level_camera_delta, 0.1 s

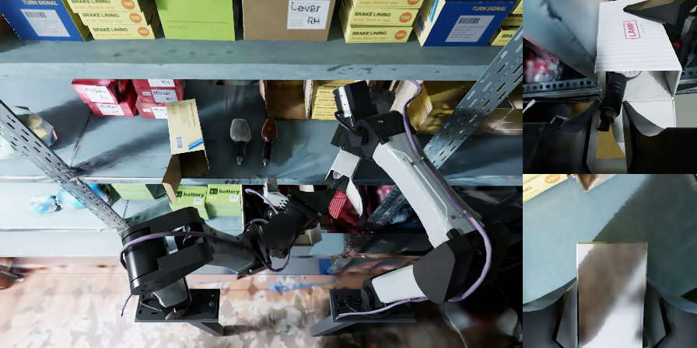R 245 624 469, 34 70 62, 87 0 -49, 55. L 168 665 346, 54 -1 84, 13 -99 -9, 23. Camera 679, 1 85 52, 100 -1 0

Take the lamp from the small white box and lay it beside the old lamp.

R501500502501502499460 L494484489499498496477
